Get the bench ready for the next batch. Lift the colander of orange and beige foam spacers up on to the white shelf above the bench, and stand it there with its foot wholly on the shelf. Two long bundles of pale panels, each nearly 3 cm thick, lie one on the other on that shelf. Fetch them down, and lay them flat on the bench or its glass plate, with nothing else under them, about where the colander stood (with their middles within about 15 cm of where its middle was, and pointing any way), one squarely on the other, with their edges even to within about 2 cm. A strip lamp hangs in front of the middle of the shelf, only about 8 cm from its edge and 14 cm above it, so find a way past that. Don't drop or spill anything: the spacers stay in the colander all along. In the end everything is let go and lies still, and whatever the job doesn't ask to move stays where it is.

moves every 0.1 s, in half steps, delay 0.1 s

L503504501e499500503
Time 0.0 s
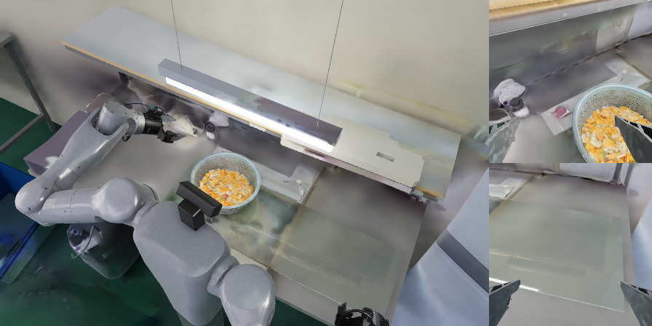C552 R585791347525558577596498470082e509724257 L443757493570558542550503413082e359735401

L508512502502504506500e501498509
L517522503506508513500e504498519
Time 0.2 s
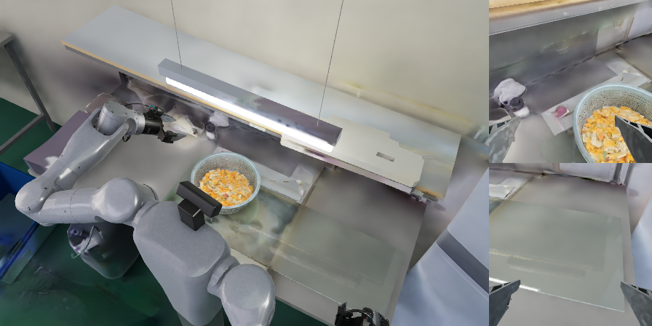C552 R585791347525558577596498470082e509724257 L444759493569559542549504413082e359735402

L527532504508510516500e505496528
L534542504510514522500e508494536
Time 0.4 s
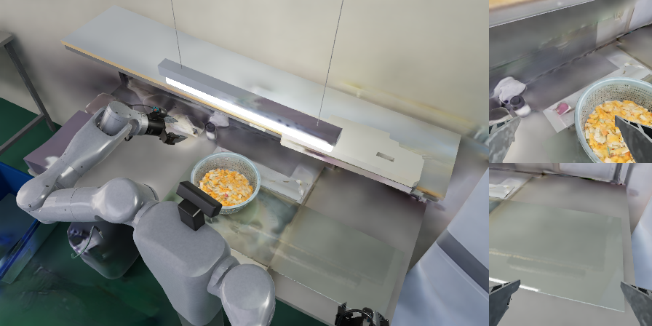C552 R585791347525558577596498470082e509724257 L445762494567562542546510412082e359734404

L541550503514518527500e510490546
L547552504519522531500e512486553
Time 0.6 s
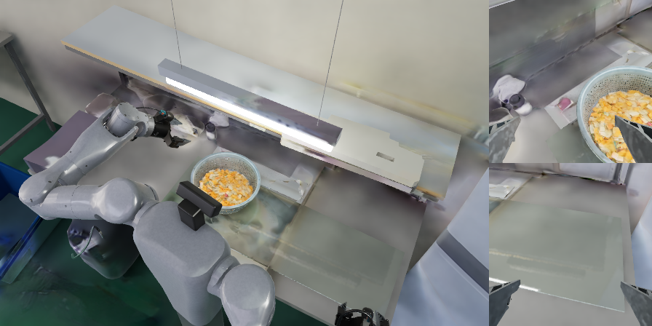C552 R585791347525558577596498470082e509724257 L449767495562566541540519410082e360733408

L546554503522526536500e517484556
L546554503526530538500e519480560
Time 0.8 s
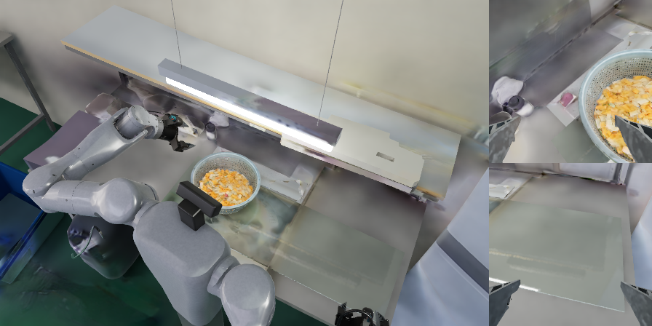C552 R585791347525558577596498470082e509724257 L453773495557571542528531409082e362732414

L547552504529534539500e523474562
L544550504531536542500e526468562
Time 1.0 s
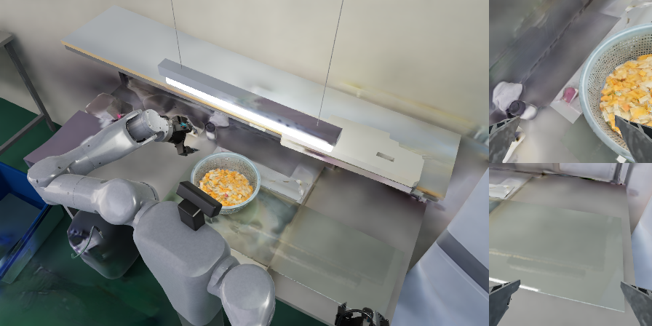C552 R585791347525558577596498470082e509724257 L457779496551574544513544411082e364729420

L539544505535538544500e528464563
L538538503539542543500e531460559
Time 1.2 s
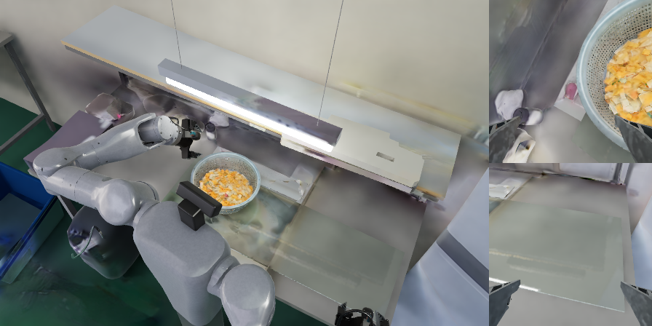C552 R585791347525558577596498470082e509724257 L461784498545576547493556417082e366726426

L534532504541544542500e533456555
L528528502539546543500e535452551
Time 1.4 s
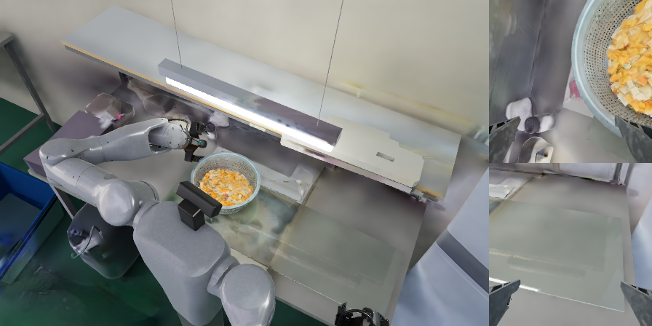C552 R585791347525558577596498470082e509724257 L464787499541574553471565430082e370721431

L524526500540548545500e537450547
L521524498539548543500e538448542
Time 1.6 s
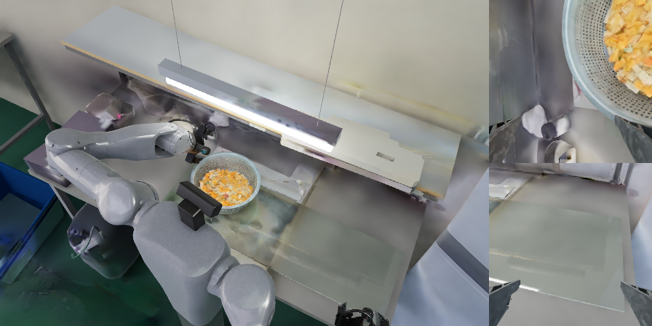C552 R585791347525558577596498470082e509724257 L466788500538572558450569448082e373717436

L514520495537548540500e538442535
L509504503541550539500e536438528
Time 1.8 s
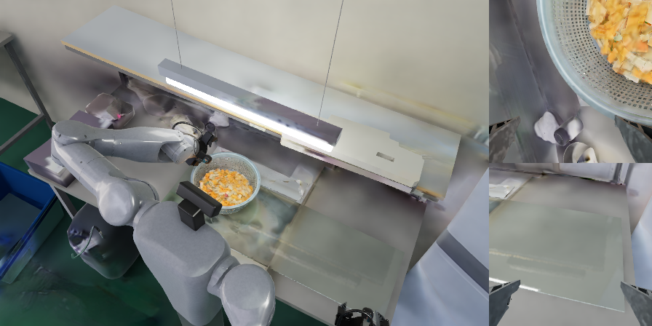C552 R585791347525558577596498470082e509724257 L468791499538569561433566467082e377711440

L503504501536546538500e536442524
L499506496532542536500e534446518
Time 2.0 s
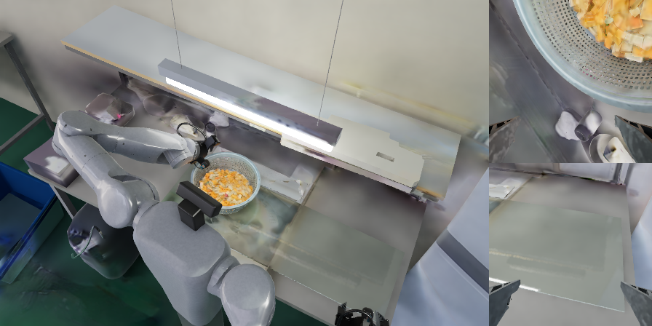C552 R585791347525558577596498470082e509724257 L468791500540566564420559489082e380706442

L494504495528540534500e531450513
L490506492523536530500e527454508
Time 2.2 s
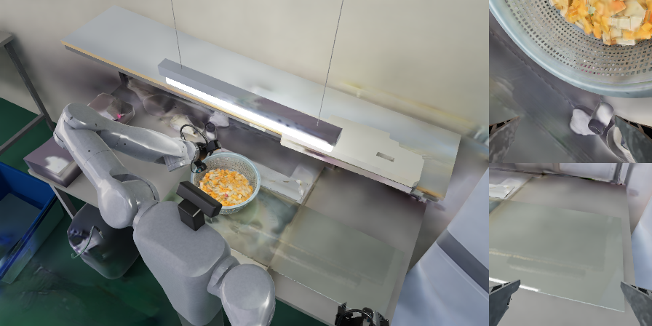C552 R585791347525558577596498470082e509724257 L468792499541564565413549507082e383701444

L488504496521532527500e525458505
L487504495517528525500e521464503
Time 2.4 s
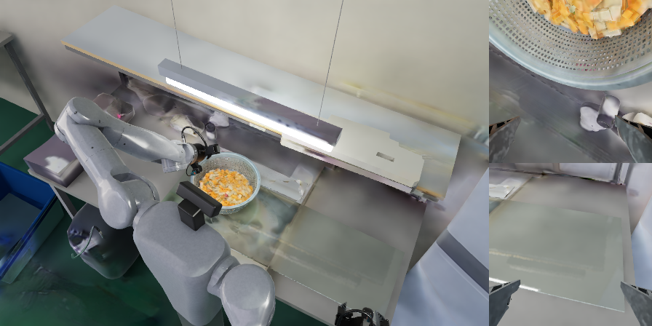C552 R585791347525558577596498470082e509724257 L467792499543563565410539521082e386696444

L487502495514520520500e517470500
L491500497509514513500e512478499
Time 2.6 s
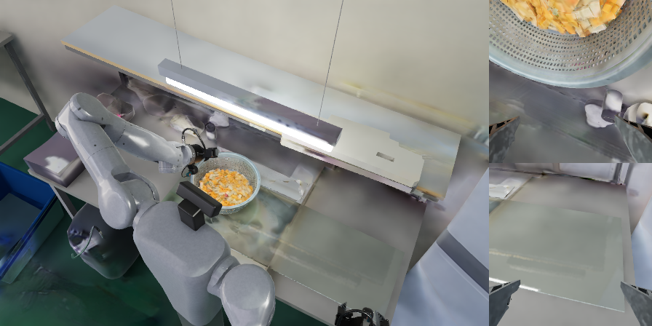C552 R585791347525558577596498470082e509724257 L466792498543563565410531530082e388694445

L494500499505508507500e506486498
Le502494499
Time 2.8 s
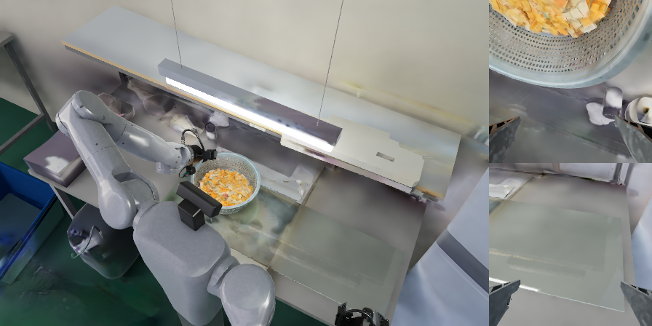C552 R585791347525558577596498470082e509724257 L465793498544563564410528534082e389692445

hold
hold
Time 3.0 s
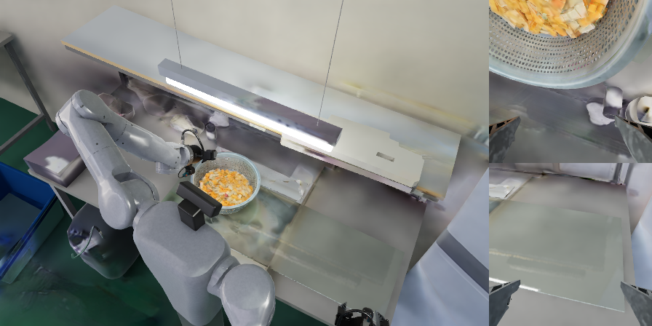C552 R585791347525558577596498470082e509724257 L465793498544563564410528534082e389692445

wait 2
L494504499496506501485
L491508497489510502485
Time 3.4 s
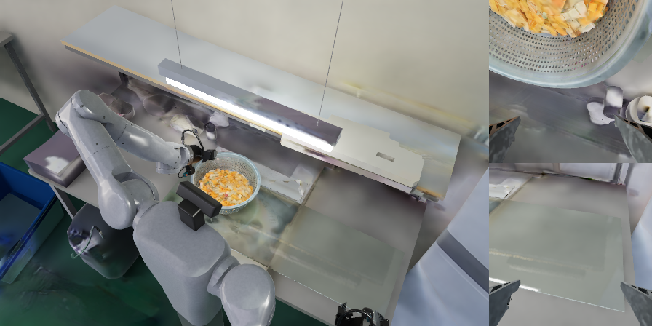C552 R585791347525558577596498470082e509724257 L465793497545564562411528536076e388691444

L477514499482514502482
L472518498475520502489
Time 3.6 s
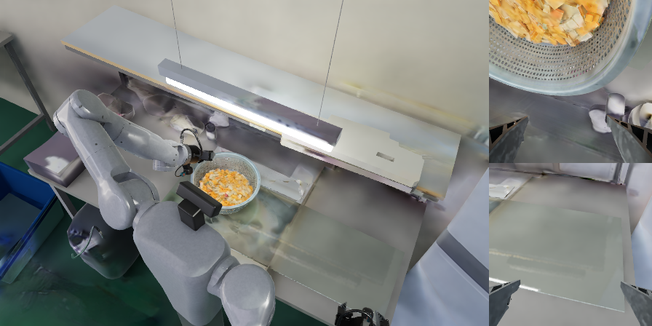C552 R585791347525558577596498470082e509724257 L464795496548568554413530539063e387690443

L457526500467524505491
L452528501463530506495
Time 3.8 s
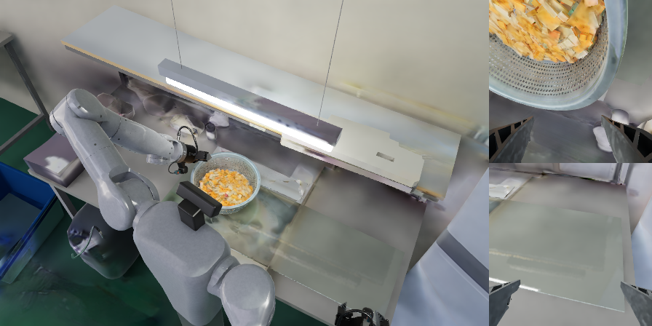C552 R585791347525558577596498470082e509724257 L460798494552575540417535544056e387688441

L456532503467526505493
L463536506472522505495
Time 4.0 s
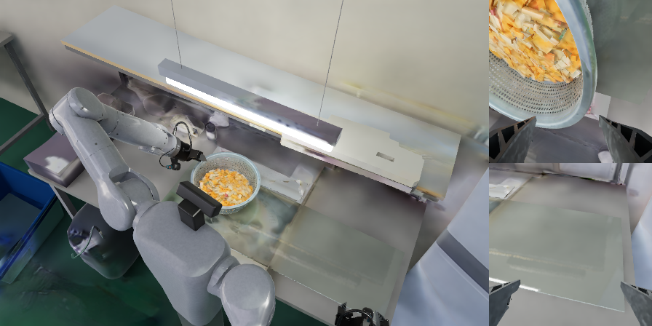C552 R585791347525558577596498470082e509724257 L456801494554581524421539548052e388688442

L492546506482514502492
L513550513494504502494
